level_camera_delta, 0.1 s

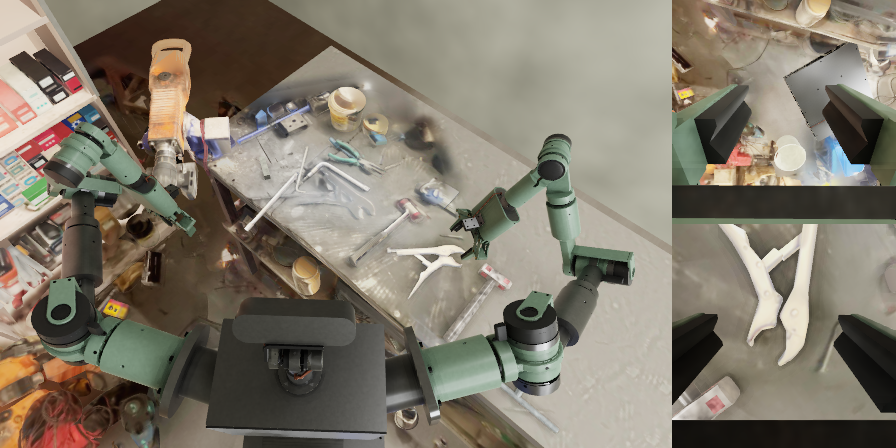R 354 990 499, -33 94 -6, -20 0 98, 73. L -358 893 491, 16 99 1, 86 -14 -49, 52. Camera 1072, 2 87 49, 100 -2 0

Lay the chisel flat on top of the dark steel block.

R500500500500500500502 L517504510500492501499
